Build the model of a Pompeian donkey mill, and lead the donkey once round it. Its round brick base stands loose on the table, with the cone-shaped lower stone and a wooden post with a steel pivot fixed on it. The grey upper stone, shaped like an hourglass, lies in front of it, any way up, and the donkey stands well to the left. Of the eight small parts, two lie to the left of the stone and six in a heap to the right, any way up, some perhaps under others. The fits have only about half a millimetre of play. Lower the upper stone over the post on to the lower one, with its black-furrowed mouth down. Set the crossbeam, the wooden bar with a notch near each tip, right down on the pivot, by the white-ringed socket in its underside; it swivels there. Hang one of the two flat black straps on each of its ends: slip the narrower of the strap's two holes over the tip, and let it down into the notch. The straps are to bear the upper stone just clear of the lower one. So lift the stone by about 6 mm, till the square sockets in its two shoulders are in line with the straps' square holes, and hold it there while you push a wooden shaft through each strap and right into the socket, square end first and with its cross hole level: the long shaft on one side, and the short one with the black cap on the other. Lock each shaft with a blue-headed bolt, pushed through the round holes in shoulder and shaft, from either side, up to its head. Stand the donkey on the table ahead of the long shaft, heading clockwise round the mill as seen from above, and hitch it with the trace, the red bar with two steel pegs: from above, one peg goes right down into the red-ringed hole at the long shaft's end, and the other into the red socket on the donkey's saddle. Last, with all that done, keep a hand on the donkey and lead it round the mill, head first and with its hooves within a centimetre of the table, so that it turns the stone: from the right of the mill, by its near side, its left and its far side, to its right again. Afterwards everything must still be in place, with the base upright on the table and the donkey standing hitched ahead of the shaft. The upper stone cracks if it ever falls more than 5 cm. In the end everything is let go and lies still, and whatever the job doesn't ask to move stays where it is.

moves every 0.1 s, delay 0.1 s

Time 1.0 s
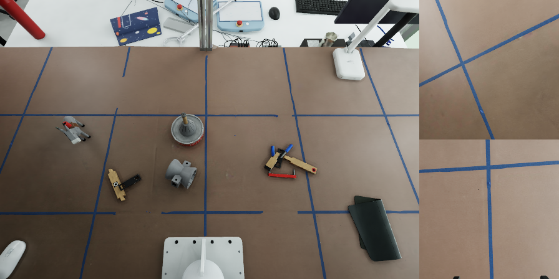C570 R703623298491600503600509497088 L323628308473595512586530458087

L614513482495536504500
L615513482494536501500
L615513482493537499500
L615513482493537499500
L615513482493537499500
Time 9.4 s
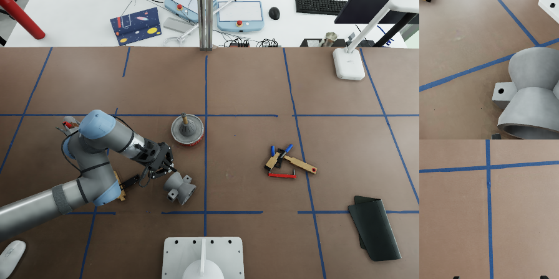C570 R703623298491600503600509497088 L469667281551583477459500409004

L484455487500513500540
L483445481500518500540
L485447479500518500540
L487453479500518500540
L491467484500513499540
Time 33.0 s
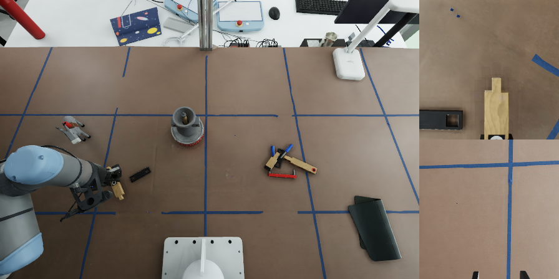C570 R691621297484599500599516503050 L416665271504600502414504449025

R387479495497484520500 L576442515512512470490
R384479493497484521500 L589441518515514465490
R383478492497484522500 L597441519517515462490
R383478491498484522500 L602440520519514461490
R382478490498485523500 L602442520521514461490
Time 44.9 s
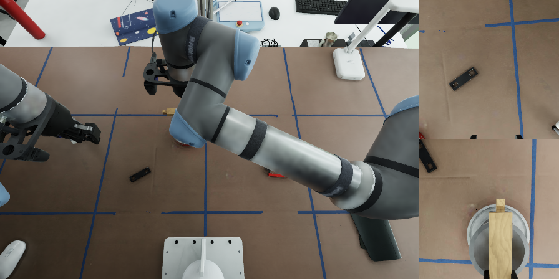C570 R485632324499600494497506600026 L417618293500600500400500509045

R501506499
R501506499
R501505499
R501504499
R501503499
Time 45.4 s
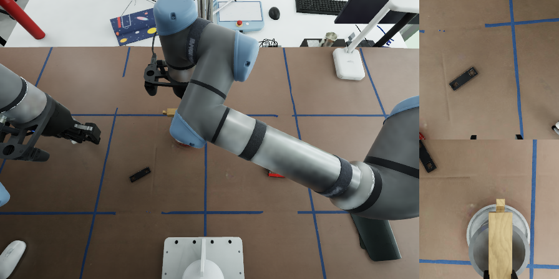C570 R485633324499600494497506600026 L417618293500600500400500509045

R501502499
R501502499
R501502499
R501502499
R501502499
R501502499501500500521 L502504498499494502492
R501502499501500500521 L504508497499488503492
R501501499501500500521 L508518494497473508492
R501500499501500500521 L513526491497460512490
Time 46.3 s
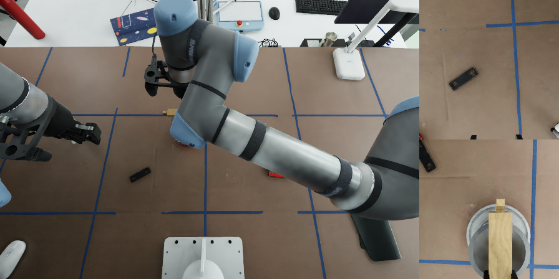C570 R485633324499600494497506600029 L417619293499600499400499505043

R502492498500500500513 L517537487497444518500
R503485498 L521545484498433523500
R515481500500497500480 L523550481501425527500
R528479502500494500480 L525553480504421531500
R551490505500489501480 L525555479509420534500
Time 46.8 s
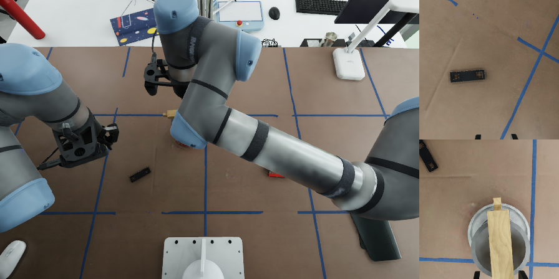C570 R486630324499600495497505600046 L422630290482598491416480450036

R569502506500484501490 L526555479512420537500
R586515503500481502495 L526555479517421539500
R597524499500478502500 L526555479520423541500
R604529490501477502500 L525551480522429541500
R606532482501477502500 L524548481523435540500
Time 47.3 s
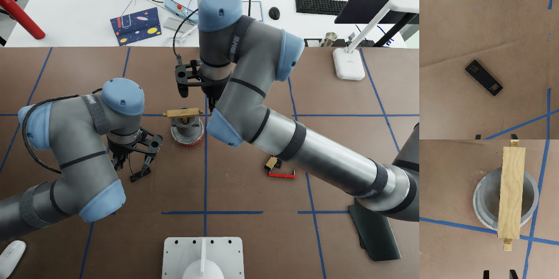C570 R507632325498600494480505598026 L429647284459588477492472404036

R608532475501477502500 L520538484520449533500
R608532471501478502500 L516530487517461527500
R608532469501478502500 L511519491511475518500
R608532468501478502500 L507511495507485511500
R608532468501476503500 L504506497504492506500
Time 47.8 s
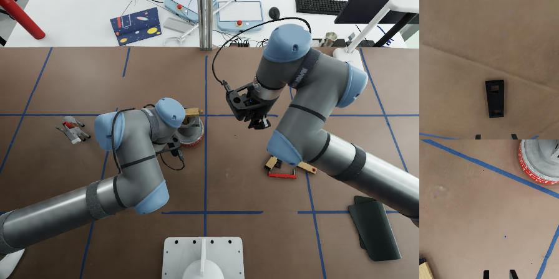C570 R539642318497600495458503591026 L434658280446578468547496412036

R608532469501475503500 L503503498502496503500
R602530472501475503500 L502501499
R596528475501476502500 L502500499
R579523481501480502500
R563518485500484501500
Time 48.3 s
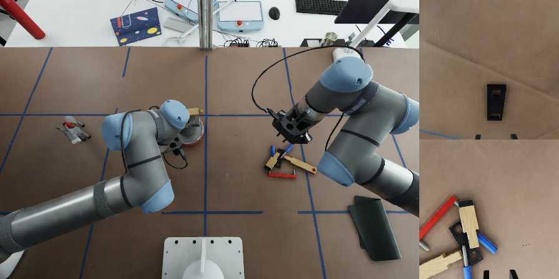C570 R571652309496600495436501577026 L435659279444576467551500414036

R541512491500490501500
R525507495500494501500
R513503497500497501500
R506501499
R503500500
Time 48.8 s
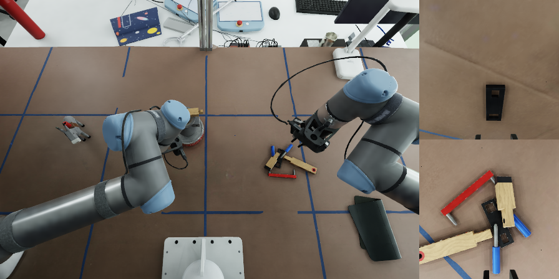C570 R583656306495600495428500570026 L435659279444576467551501414036

hold
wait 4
R499511500 L498507500
R498521500501499499500 L497513499
R498534500 L496523498
R496545499 L495531497
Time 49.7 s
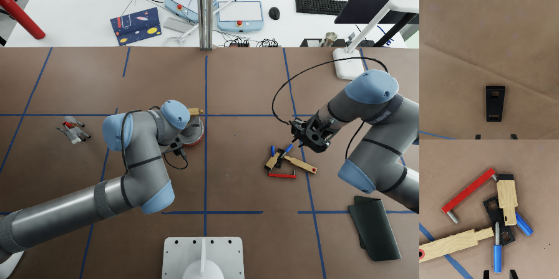C570 R584657306495600495428500569026 L435660279445577467551500414036

R497545499 L496533498
R497542499 L497533498
R498533499 L498526499
R498524499 L498519499
R499515499 L498512499
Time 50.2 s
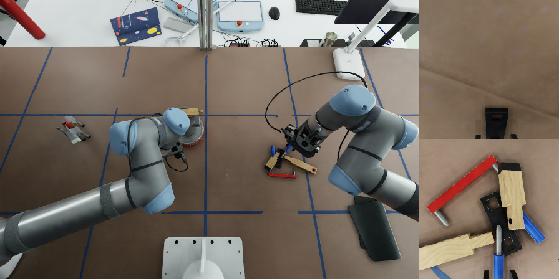C570 R583669306496600496427500569026 L435669279445577467551500414036

R499509499 L499507499
R499505499 L499504499
R499503499 L499503499
R499502499500500499474 L499502500500500500464
R499501499500500499474 L499501500500500500464
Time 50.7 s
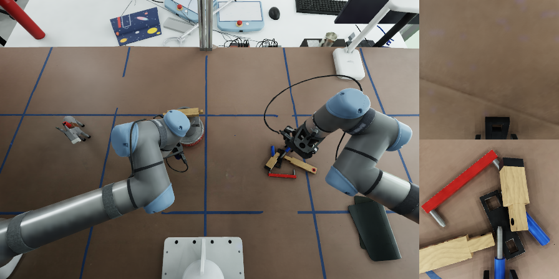C570 R583672306496600496427500569026 L434671279445577467551500414036

R499501499500500499474 L499500500500500500464
hold
R500500500500500500488 L500500500500500500472
R500500500500500500488 L500500500500500499476
R500500499500500500488 L500500500500500499477
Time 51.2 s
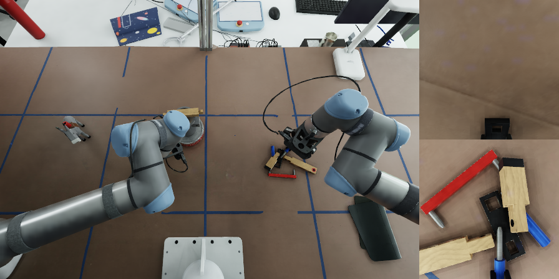C570 R583672306496600496427500569012 L434671279445577467551500414023

L500500500500500499477
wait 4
R500494499 L500494500
R500489499 L500488500
R495479502500502500490 L502476504501500497490
R491470506501504500490 L504465509503501493490
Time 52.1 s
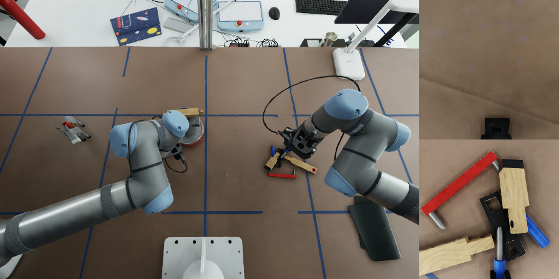C570 R583671306497600496428501569012 L434671278445577467551500414023

R476470516501510499490 L509456523508502482490
R461473524502515498490 L513451535512503472490
R448485531502519498490 L519451552518505458490
R439496536503522497490 L525451565523506447490
R447508532503520497490 L528451574528508440490
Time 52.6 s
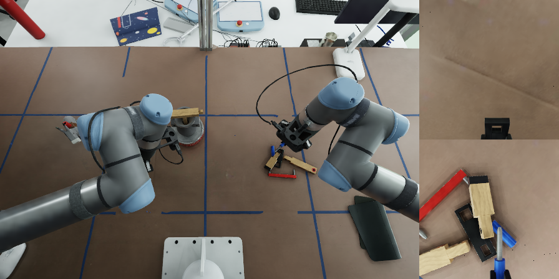C570 R574664311498600497436501576012 L437659286462590476549497413023

R455516526502517498490 L531450579532509436490
R470520517501512498490 L532449579533509436490
R482522511501507499490 L532448578535509437490
R490519506501504500490 L533452569532508444490
R495515503 L533457562529507450490
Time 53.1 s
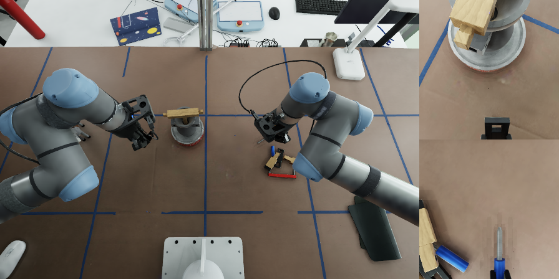C570 R562669318500600499449501586012 L446648308519598506540498408023

R498510502 L532465548523505461490
R499506501 L530473534517504471490
R499503501 L524482521510502482490
L519489512506501490490
L514493507503501495490
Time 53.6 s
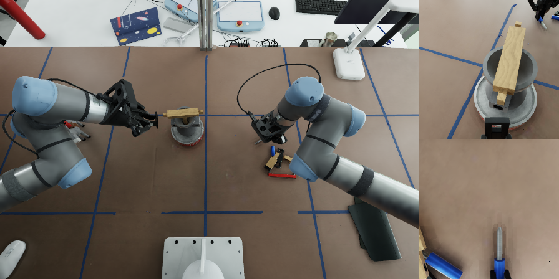C570 R561672318500600500450500587012 L455639321554581523535504406023

L509496504
L506498502
L504499501
L503499500
L502499500
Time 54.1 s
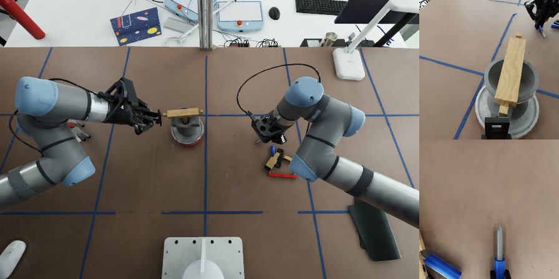C570 R561672318500600500450500586012 L457638322556579525535504406023

hold
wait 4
L500500498500497500490
L500500496500495499490
L500500494500492499490
L500500493500490499490
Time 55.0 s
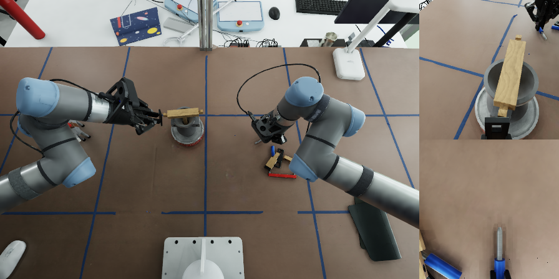C570 R561672318500600500450500587012 L458638322556579526536505407023

L500500494500492499490
L500500496500494499490
L499500498500497499490
hold
hold
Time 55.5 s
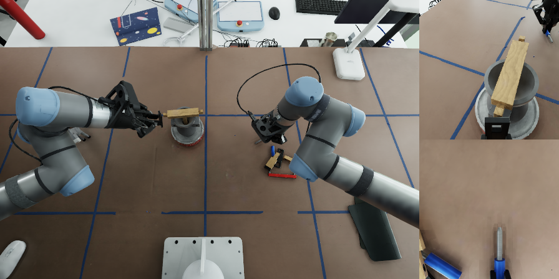C570 R561672318500600500450500587012 L458638321555578530543504410023

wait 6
L502500500
L503500500
L503500500
L504500500
L504500500
L504500501
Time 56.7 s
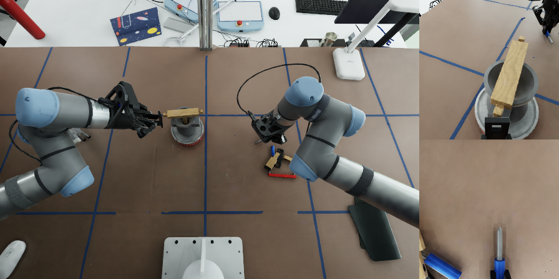C570 R561672318500600500450500587012 L458638320555578530543504410023

L504500501
L504500501
L503501501
L502502502
L501503502
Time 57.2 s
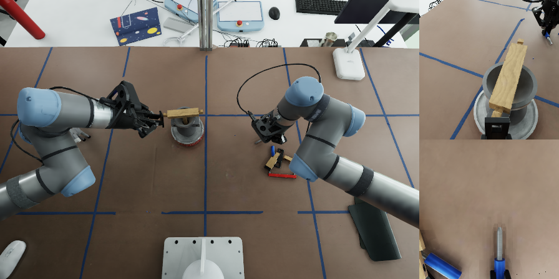C570 R561672318500600500450500587012 L459638320555578530543504410023

L500504503
L500503503
L501503503500504498490
L502502503500508496490
L501501502500509496490
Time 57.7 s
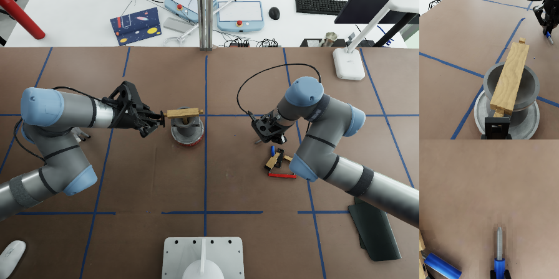C570 R561672318500600500450500586012 L460639321556578529542504410023

L501500503500511495490
L501500503501512494490
L501499502501510494490
L500500500500500500490
L500500500500500500490
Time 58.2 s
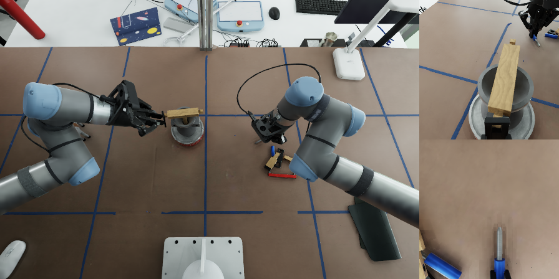C570 R561672318500600500450500586012 L461639321563574523533502406023

hold
hold
hold
hold
hold
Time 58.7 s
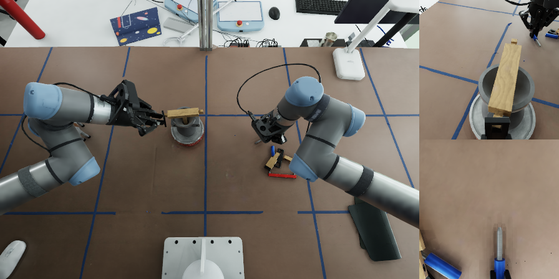C570 R561672318500600500450500586012 L461640322562575524534502406023

L500500499500503498490
L500500500500507496490
L500500500500510494490
L499500503501512493490
L499499504501512492490
L499500504501513492490
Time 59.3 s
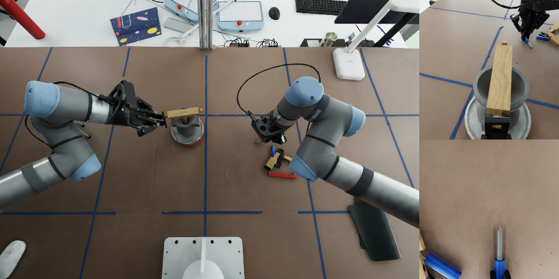C570 R561672318500600500450500586012 L461640321567572519527501404023

L499499504502513492490
L499499504502513492490
L499499503502511493490
L499499503501508494490
L499500503501505496490
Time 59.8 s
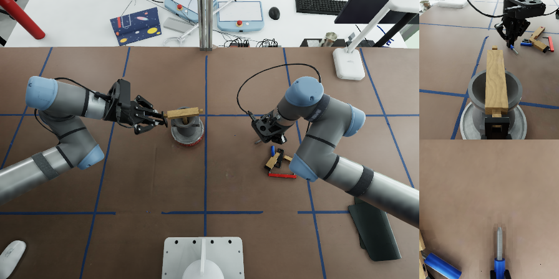C570 R561672318500600500450500586012 L461640321574566511514500401023

L500500503500503498490
L501500503
L502499503
L502499502
L502499502
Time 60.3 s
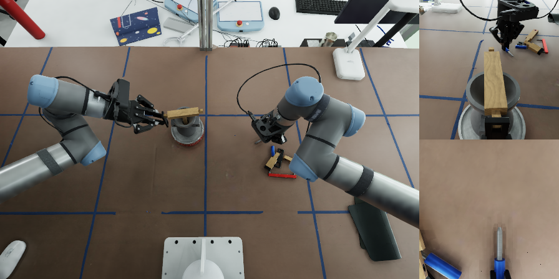C570 R561672318500600500450500586012 L462640322576564508510500401023

L502499502
L503500502
L503500502
L503500502
L503500502
L503501501
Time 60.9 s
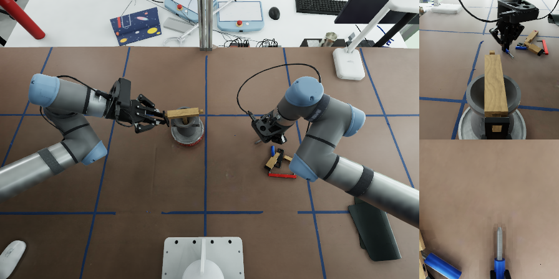C570 R561672318500600500450500586012 L463639322576564508510500401023

L504501501
L504501501
L503501501
L503501501
L502501500
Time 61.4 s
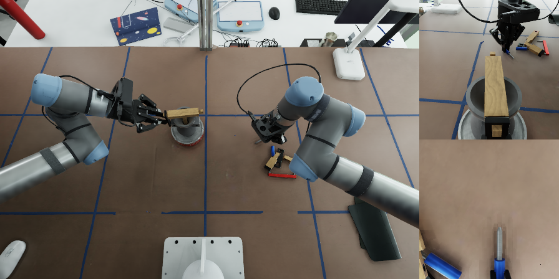C570 R561672318500600500450500586012 L464640322576564508510500401023

hold
hold
hold
hold
R500500500500500500516 L500500500500500500517
R500500500500500500516 L500500500500500500517
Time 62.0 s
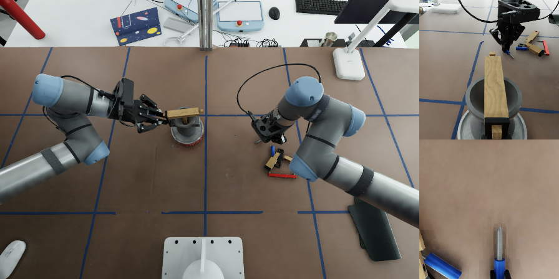C570 R561672318500600500450500586012 L465640322576564508510500401023

R500499500500500500516 L500500500500500500517
R500498500500500500516 L500500500500500500517
R501489499499499499507 L495497500500500500516
R500480498 L491493499
R504469486498493494512 L485489499
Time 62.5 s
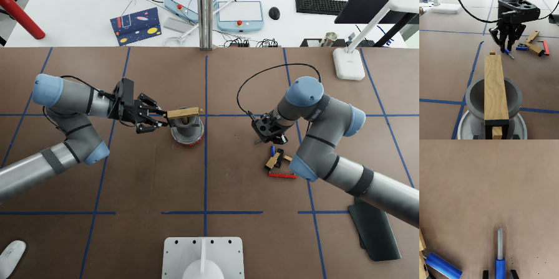C570 R561672318500600500450500586028 L464640322576564508510500401040

R507461476497487489512 L480484499
R512463458495478482512 L479484499
R516467443492471476511 L480484499
R515476442492471476500 L485488499
R513482447492473478500 L489492500
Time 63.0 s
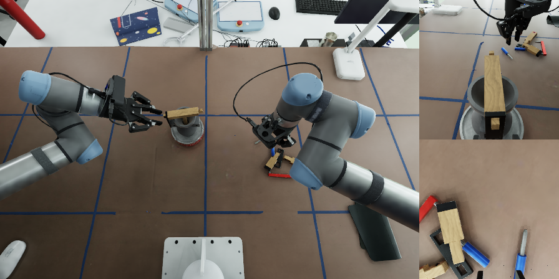C570 R564662309514599497438511577040 L460636321576564508510500401040

R509488462494481484500 L493495500
R505493476496488490500 L496497501
R502496487498493495500 L497498501
R500498494499497498500 L498498501
R499499497 L498498501
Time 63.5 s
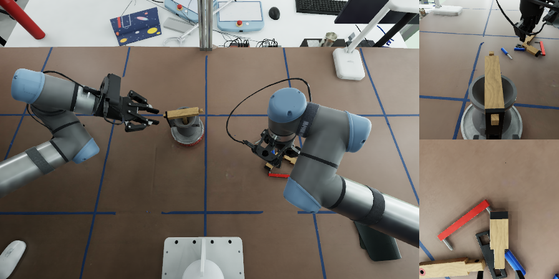C570 R567659299530595495427526564039 L458635321576564508510500401040

R499499499
hold
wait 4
R497503494499500500500
R494507488
R490514479498500499500
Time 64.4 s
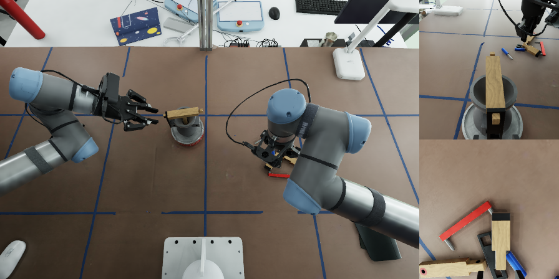C570 R567658298531595495427527563039 L457634322576564508510500401040

R487520472497500499500
R488525475497501499500
R491529480
R495528488
R498527493
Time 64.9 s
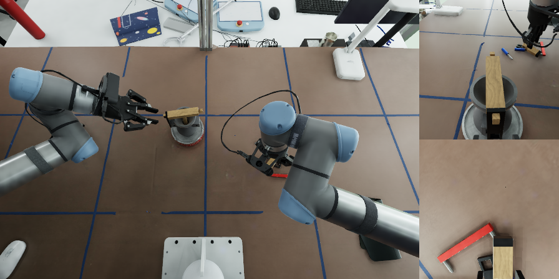C570 R563664291531595493427529562039 L457634322576564508510500401040

R499520496
R500514498
R501509499
R501505499
R501503500
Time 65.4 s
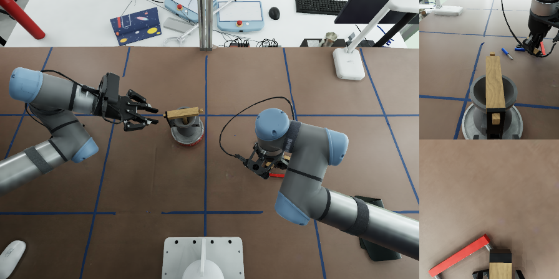C570 R563669290531595492427529562039 L457634322576564508510500401040

R501502500
R501502500500500499461
R501501500500500499461
R501500500500500499461
R501500500
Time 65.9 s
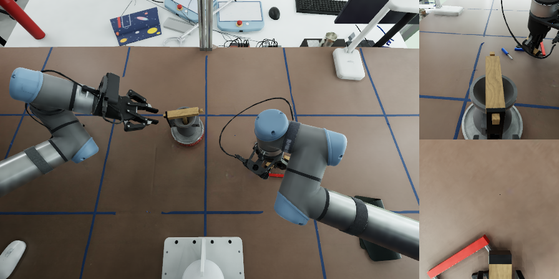C570 R563670290531595492428529562032 L458634321576564508510500401040

R500500500500500500475
R500500500500500500475
R500500500500500500475
hold
R500495500
R500491500
R496482500500498502490
R491475501501497505490
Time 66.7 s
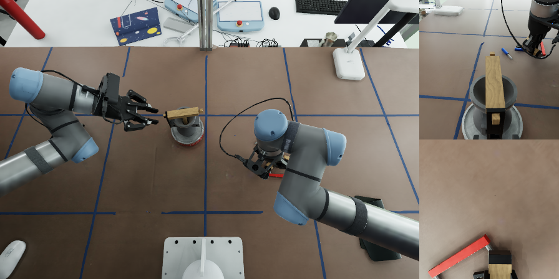C570 R563670290532594492428530562025 L458634321576564508510500401040

R479475502501494512490
R469479503502490518490
R459491504503487524490
R453503504504485527490
R459512504503487524490
